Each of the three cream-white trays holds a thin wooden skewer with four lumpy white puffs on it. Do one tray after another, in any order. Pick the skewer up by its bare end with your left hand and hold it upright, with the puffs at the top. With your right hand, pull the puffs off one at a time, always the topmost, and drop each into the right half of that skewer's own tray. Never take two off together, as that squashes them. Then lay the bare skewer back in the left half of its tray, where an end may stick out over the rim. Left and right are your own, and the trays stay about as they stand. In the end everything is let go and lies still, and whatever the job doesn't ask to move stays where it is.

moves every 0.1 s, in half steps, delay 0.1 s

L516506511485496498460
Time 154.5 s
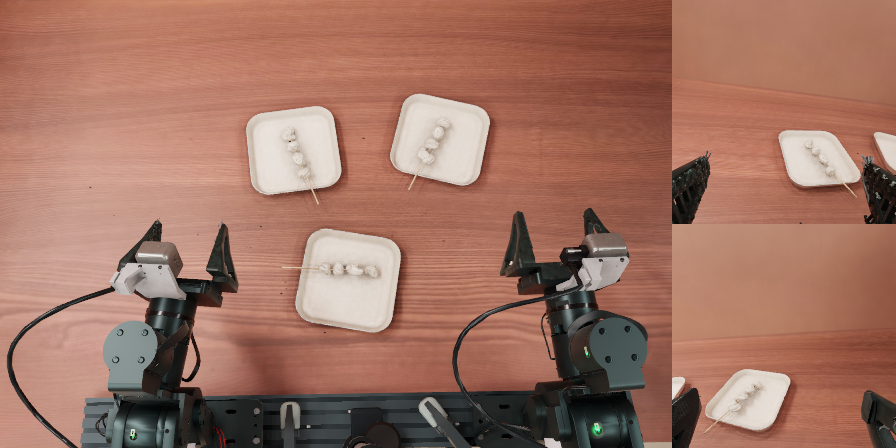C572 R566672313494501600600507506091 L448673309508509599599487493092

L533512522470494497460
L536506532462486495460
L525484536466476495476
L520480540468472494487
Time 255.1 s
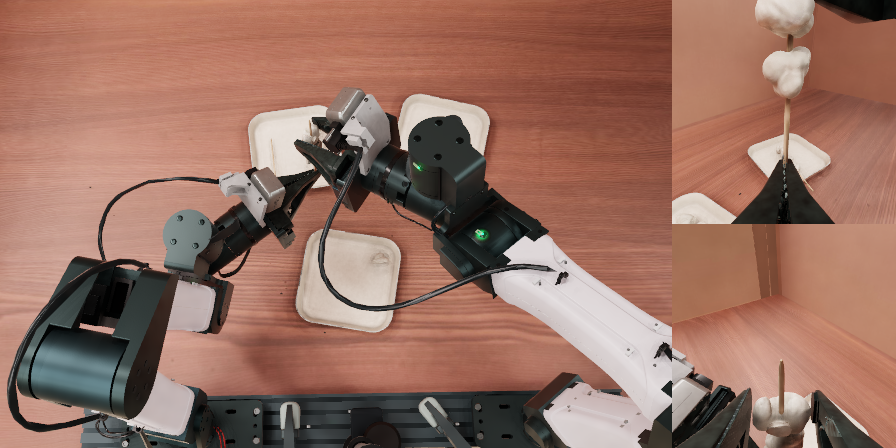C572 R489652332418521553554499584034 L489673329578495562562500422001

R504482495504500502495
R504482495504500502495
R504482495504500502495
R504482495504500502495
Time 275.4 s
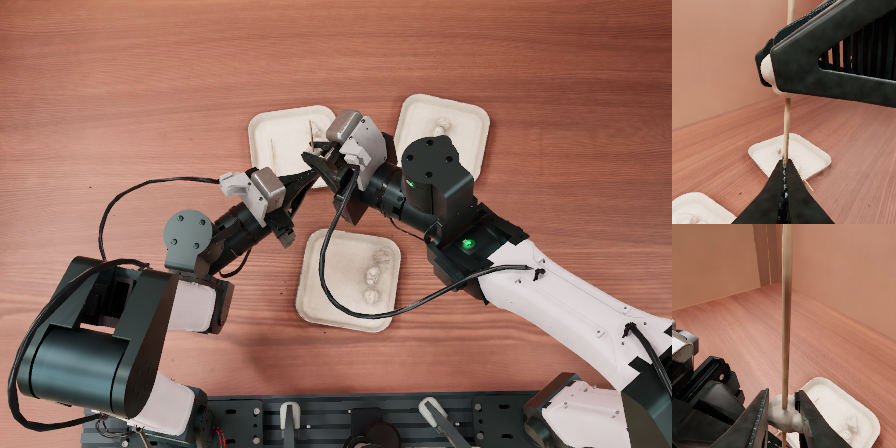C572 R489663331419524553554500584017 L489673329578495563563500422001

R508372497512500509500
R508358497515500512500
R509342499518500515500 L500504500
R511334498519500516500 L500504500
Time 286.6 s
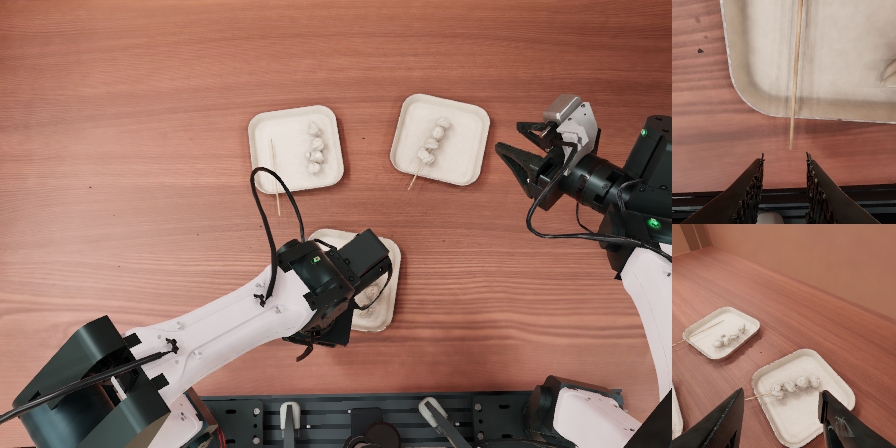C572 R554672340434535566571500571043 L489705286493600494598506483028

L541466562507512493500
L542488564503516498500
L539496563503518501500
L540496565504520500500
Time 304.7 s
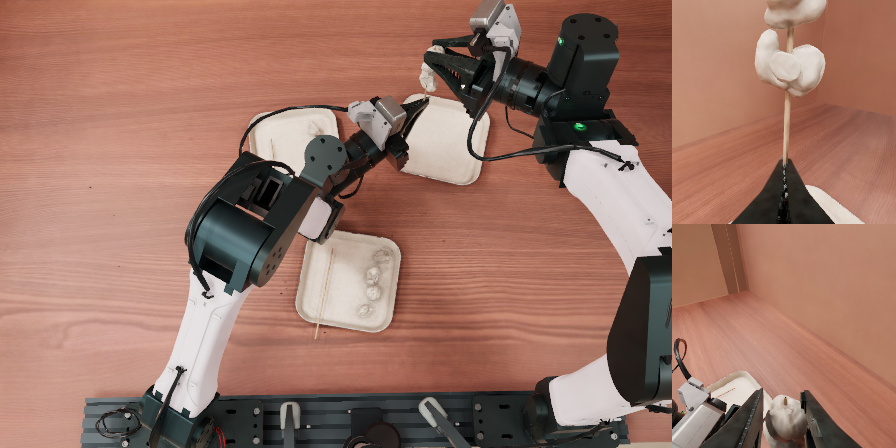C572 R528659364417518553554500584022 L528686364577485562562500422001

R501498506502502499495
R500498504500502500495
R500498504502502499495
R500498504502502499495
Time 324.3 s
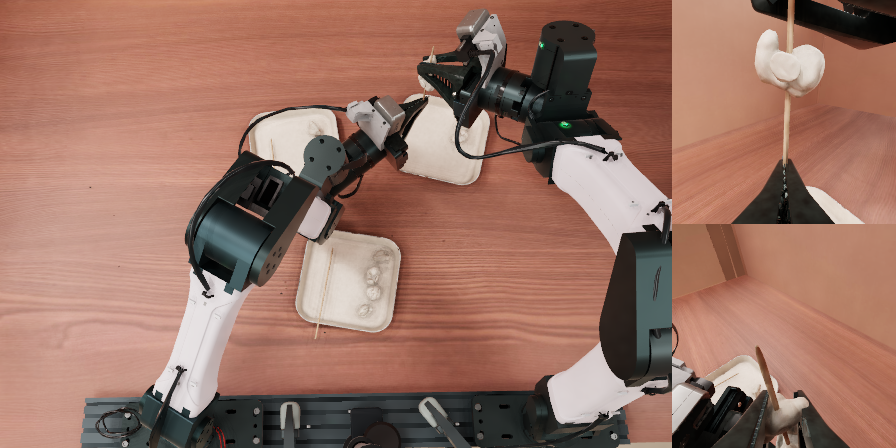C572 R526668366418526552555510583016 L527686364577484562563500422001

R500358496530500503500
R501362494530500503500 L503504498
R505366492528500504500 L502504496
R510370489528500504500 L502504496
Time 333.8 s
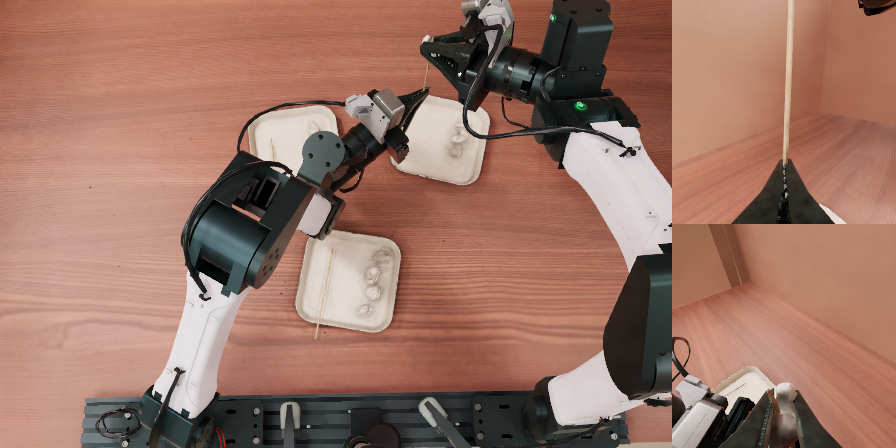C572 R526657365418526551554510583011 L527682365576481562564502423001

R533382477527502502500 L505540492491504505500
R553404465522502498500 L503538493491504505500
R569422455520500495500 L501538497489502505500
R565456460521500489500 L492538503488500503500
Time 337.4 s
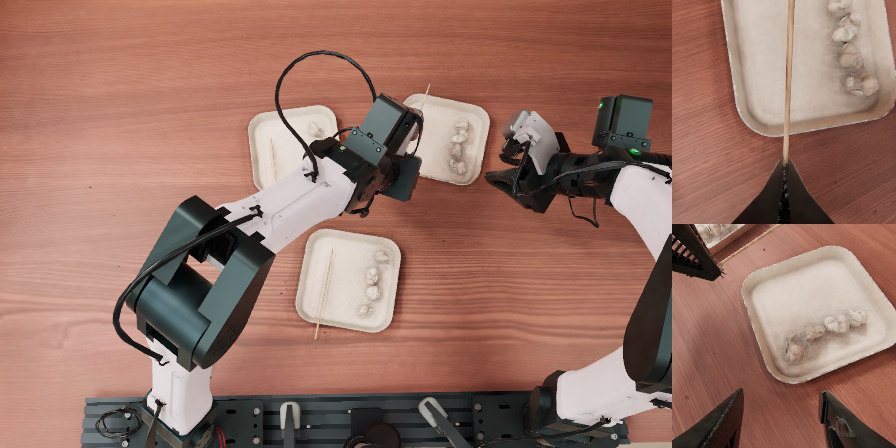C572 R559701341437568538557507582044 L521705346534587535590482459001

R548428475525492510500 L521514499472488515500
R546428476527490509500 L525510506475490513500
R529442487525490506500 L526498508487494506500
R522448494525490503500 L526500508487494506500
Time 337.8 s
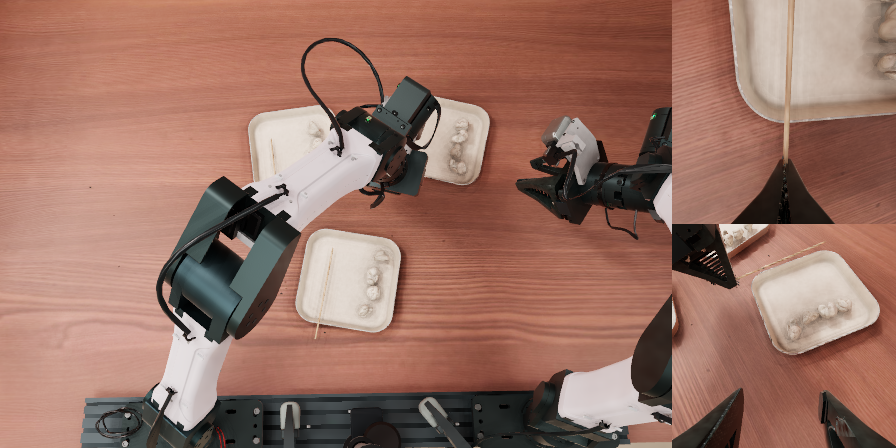C572 R567694336434563540557508582044 L521710345521596518594485469001

R518452491521492504500 L523504502482494509500
R523452491519494505500 L524512504479492511500
R521454492521496504500 L525518503476492510500
R519456493520496502500 L524508504486496504500
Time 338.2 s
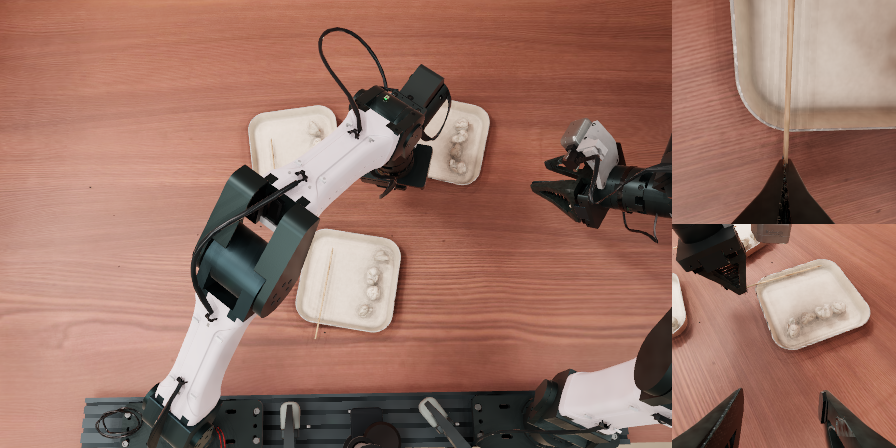C572 R571691334432561541556506583044 L521714346512599506596490475001

R518458491518496503500 L525496506
R517460494518496503500 L522488501
R517462497518496503500 L518490498
R514466496515496502500 L517492497
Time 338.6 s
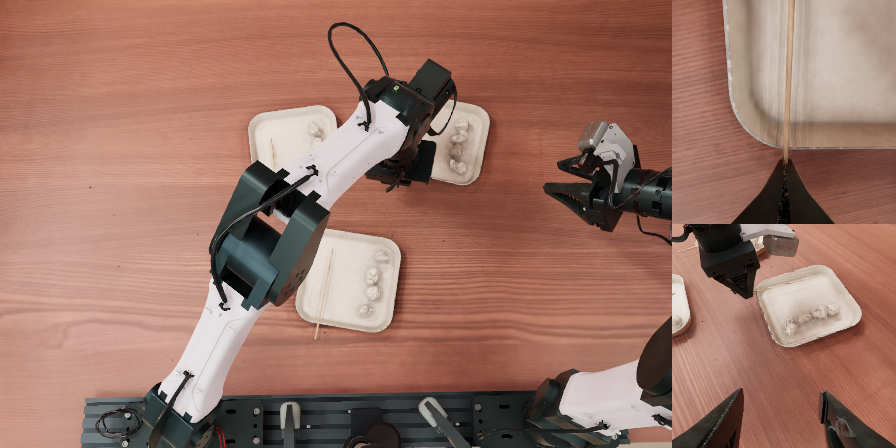C572 R574688332431558543555505583044 L522715347510599503597491477001

R512468497515498502500 L517492497
R514470496514498503500 L517492497
R513470494514498503500 L517492497
R511474498513498502500 L517492497
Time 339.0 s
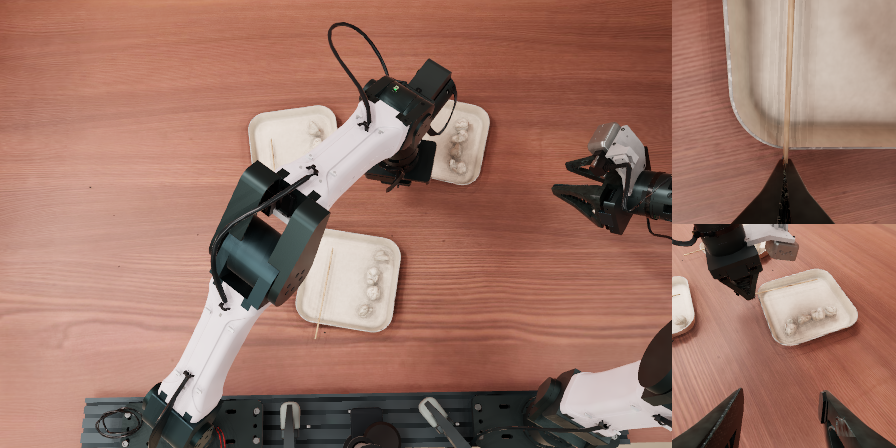C572 R576685331430557543555504583044 L522715347510599503597491477001

R506480501513498502500 L518492496
R502482503510498501500 L517494497
R502482503508498502500 L513496494
R502482503508500502500 L509498495
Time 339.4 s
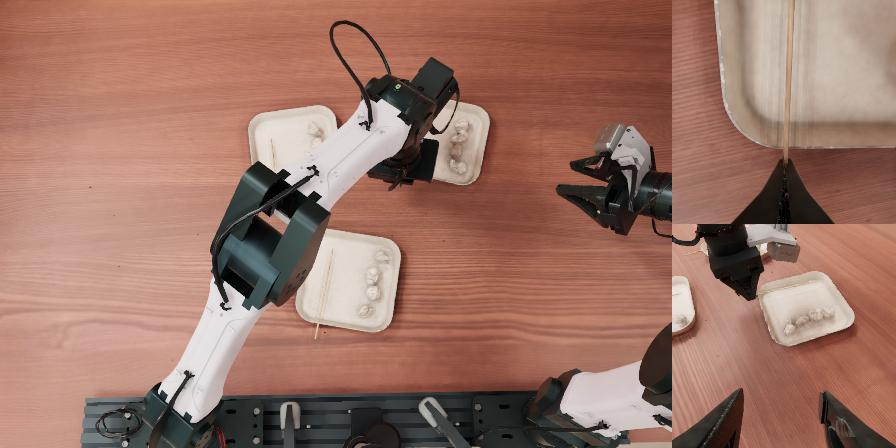C572 R577684331430556544554502584044 L523714347511599503597490477001

R501486502508500502500 L509498495
R500486500507500503500 L509498495
R500486500507500503500 L509500495
R500486500507500503500 L509498495
R500486500507500503500 L509498495
R500486500507500503500 L509498495
R500486500507500503500 L509498495
R500486500507500503500 L509498495
R500488500507500503500 L509500495
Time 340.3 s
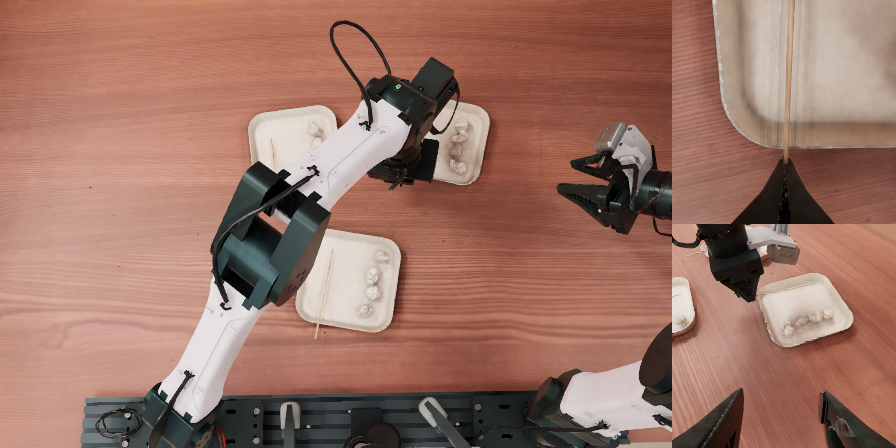C572 R577684331430556544554501584044 L523714347511599503597490477001

R500490500506500501500 L509500495
R500492500 L509498495
R500494500 L509500495
R502494499 L509498495
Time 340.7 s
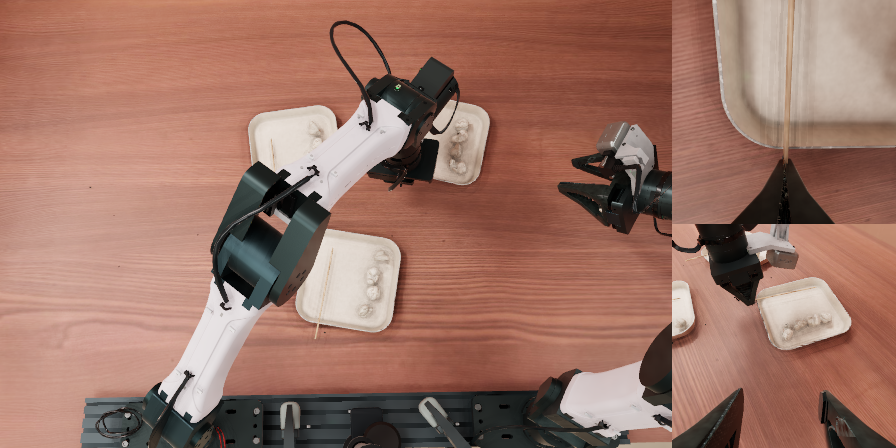C572 R577683331429555545554501584044 L523714347511599503597490477001

R502494499 L507498496
R502494499 L507498496
R500494500 L509498495
R500494500 L509498495
R500494500 L509498495
R500494500 L509498495
R500494500 L507498496
R500494500 L507498496
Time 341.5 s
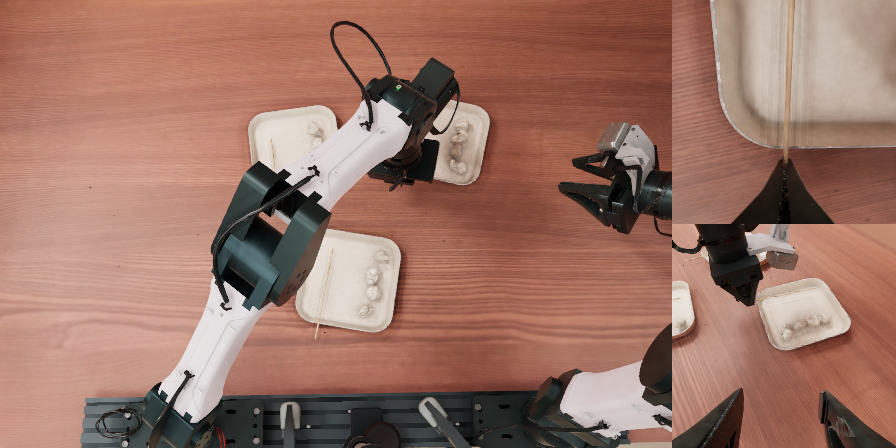C572 R577683331429554545554501584044 L523714347511599503597490477001

R500496500 L504498500
hold
hold
hold
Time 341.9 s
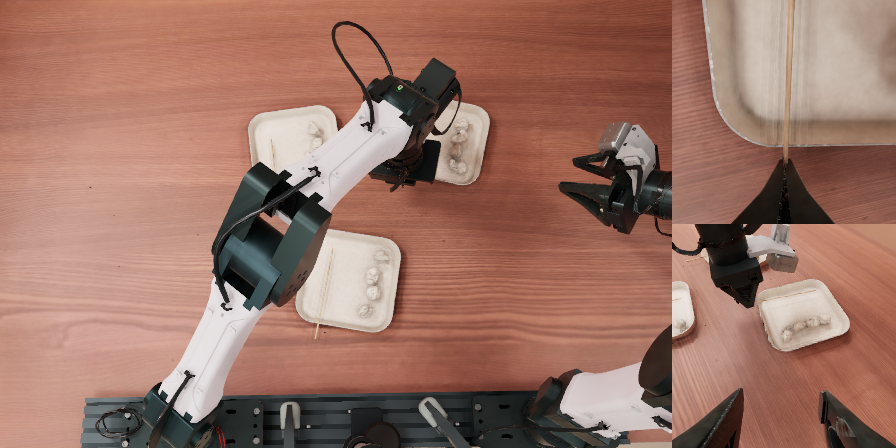C572 R577683331429554546554500584044 L524714347511599503597490476001

hold
L502500499500500500528
L502500499500500500528
L502500499500500500516
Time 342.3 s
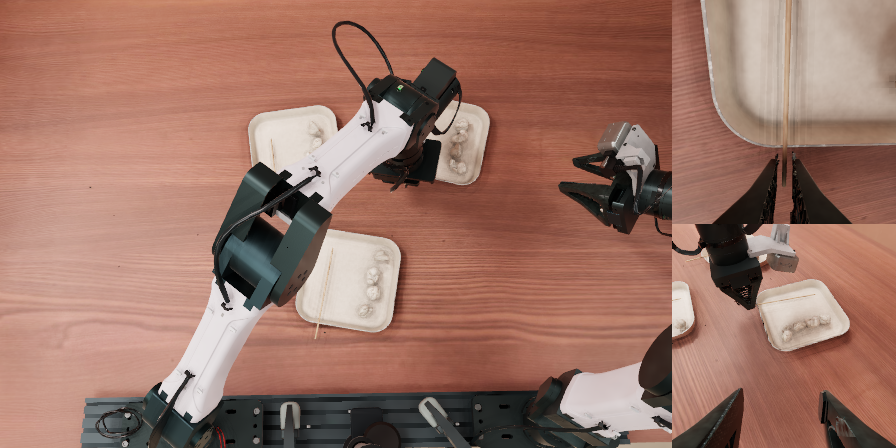C572 R577683331429554546554500584044 L524714347512599503597489476020

hold
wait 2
L494466499
L489432497
L483402496511504495500
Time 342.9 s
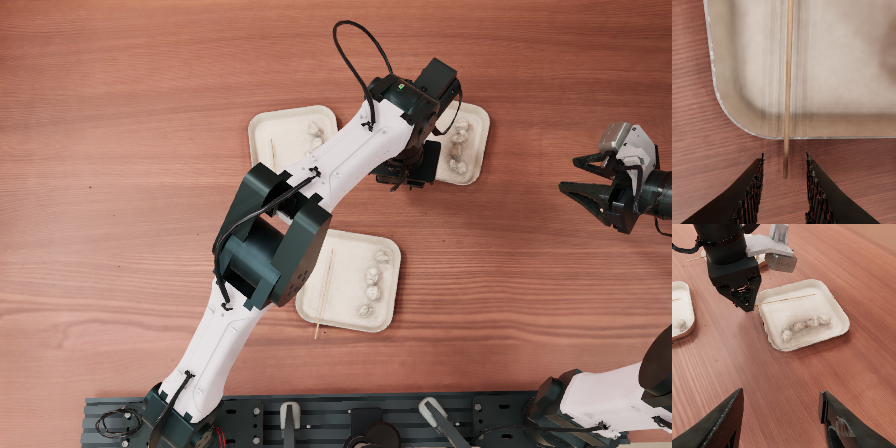C572 R577682331429554546554500584044 L523713345510600501597491477028

L479382496524508492500
L468380487532514492500
L464390484538520493500
L465422482534520498500
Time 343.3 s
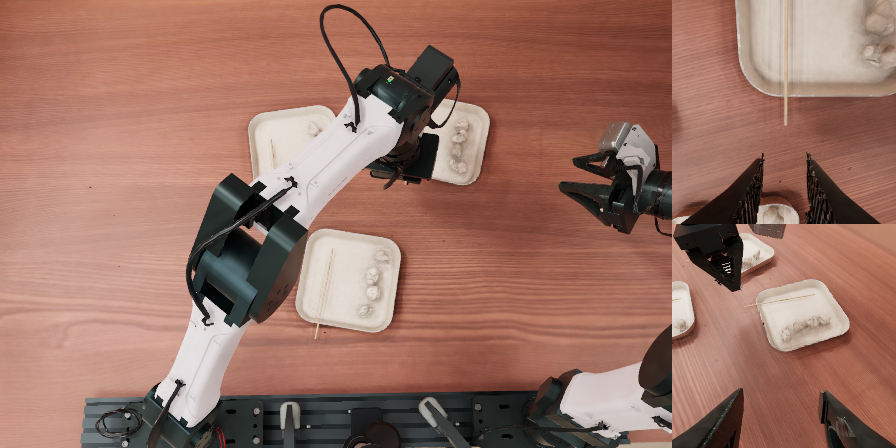C572 R577682331429554546554500584044 L521699343514599508596488473028

L468450482527518502500
L470464486523516502500
L471466487521514504500
L472458489523512502500
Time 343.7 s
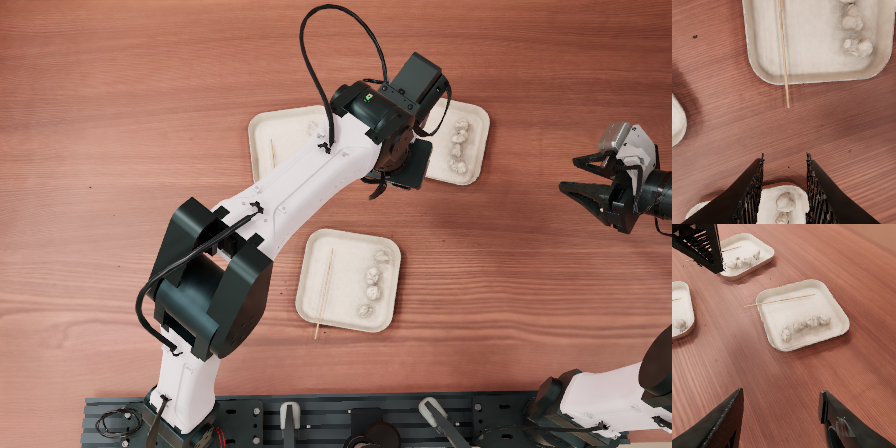C572 R577682331429554546554500584044 L518693340518597518593489465028

L472454489524512501500
L472454489524512501500
L471458487524512501500
L478468490520510502500
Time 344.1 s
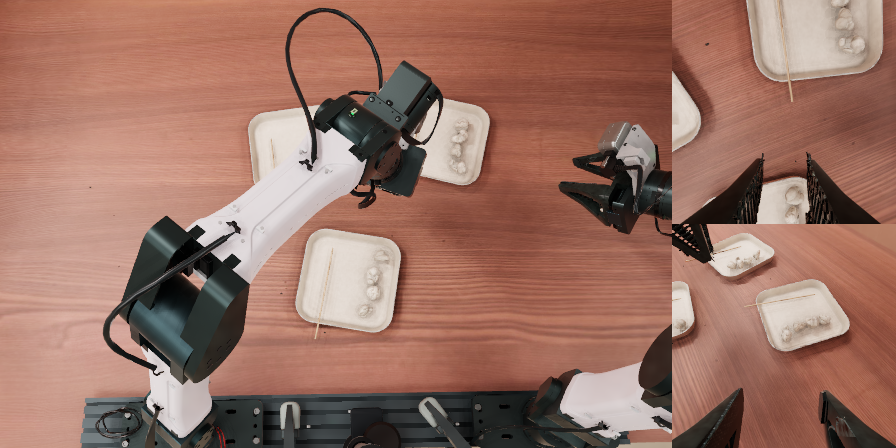C572 R577682331429554546554500584044 L516688338520595525591491460028

L482476494514508503500
L485482498509506504500
L486484499509504504500
L486484499509504504500
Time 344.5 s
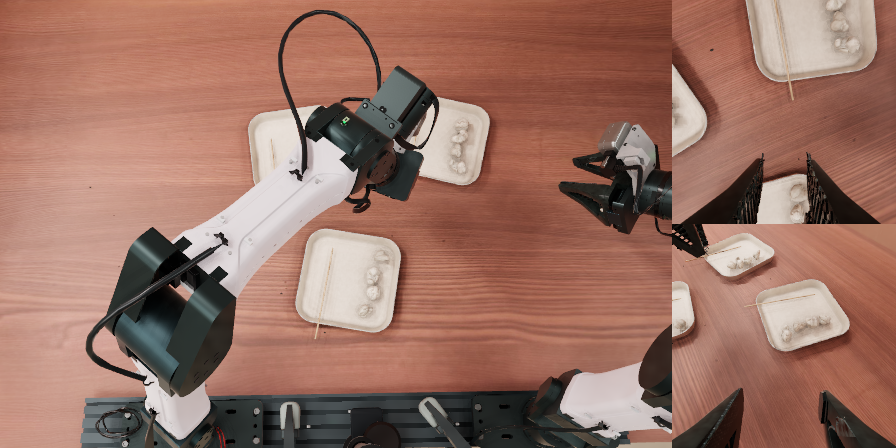C572 R577682331429554546554500584044 L516687337521594528590492457028

L486484499509502504500
L486484499508502502500
L486484499508502502500
L487484498508502502500
L487484498508502502500
L486484499508502502500
L486484499508502502500
L487484498508502502500
L486484499508502502500
L486484499508502502500
L487484498508502502500
L486484499508502502500
L486484499508502502500
L487484498508502502500
L487484498508502502500
L486484499508502502500
L486484499508502502500
L487484498508502502500
L486484499508502502500
L486484499508502502500
L486484499508502502500
L486484499508502502500
L486484499508502502500
L488484500508502502500
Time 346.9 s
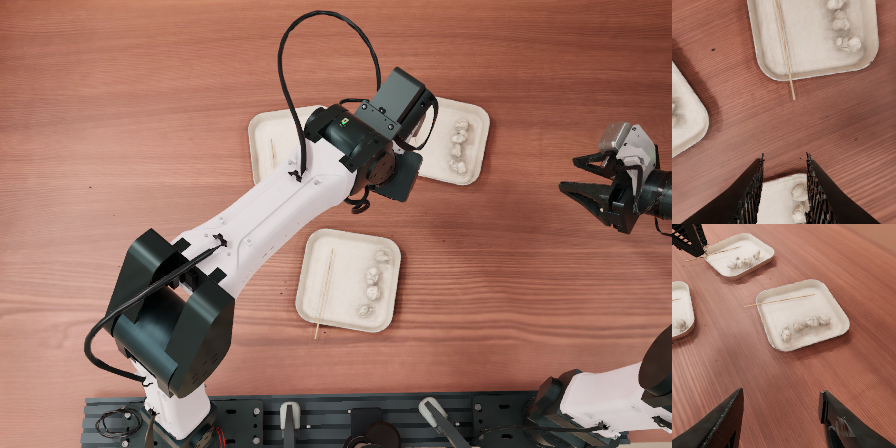C572 R577682331429554546554500584044 L515686337520594528590493457028

L491488501506502501500
L494496501
L496500500
hold
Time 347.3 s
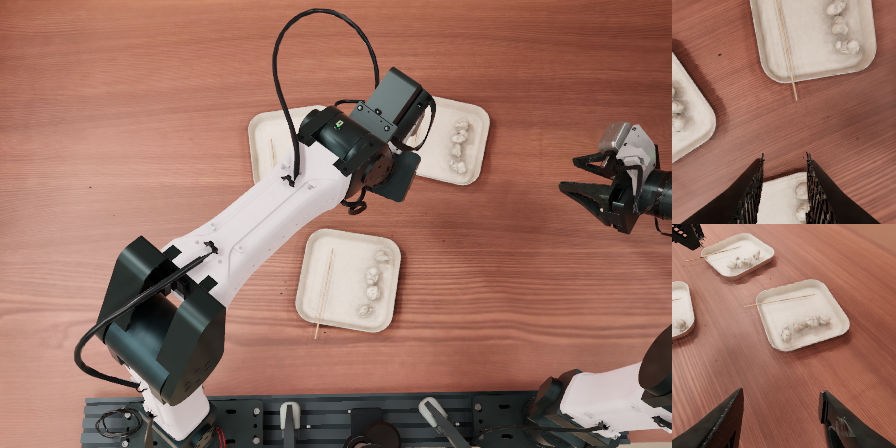C572 R577682331429554546554500584044 L514684337521593531590495456028

hold
hold
hold
hold
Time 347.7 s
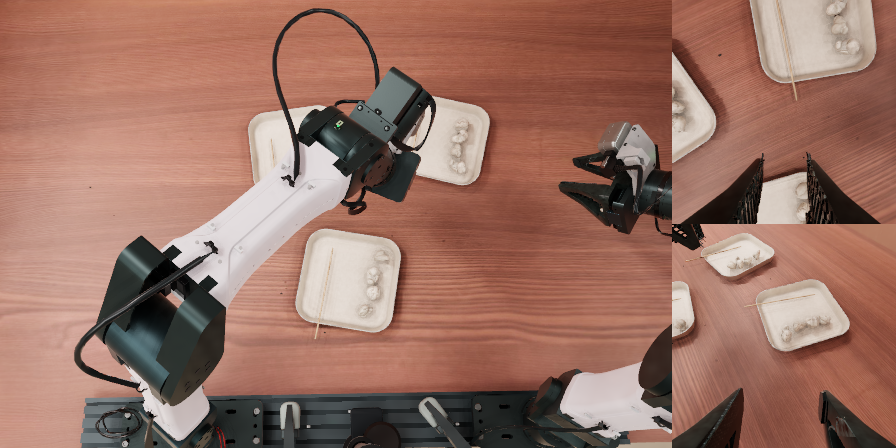C572 R577682331429554546554500584044 L514684337521593531589495456028

done
